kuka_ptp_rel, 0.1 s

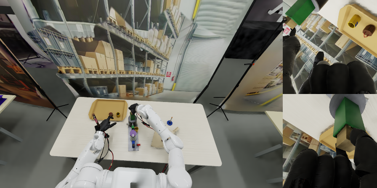R joints -32 -79 38 -70 -44 -7 44, 579 66 235, -18 46 -87, -95 -31 3, 24, tips 14 -119 203, 15 -155 196, -3 -123 128, 10 -123 116, 29 -121 107. L joints 110 -47 -87 -121 13 15 9, 465 225 246, 55 -80 -26, 82 57 0, 44, tips -14 117 224, -9 169 206, -14 122 126, 0 125 114, 14 123 106. Camera -74 -20 1255, 66 1 -75, 5 -100 3

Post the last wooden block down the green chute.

R: GRIP(20.2)
L: GRIP(46.6)
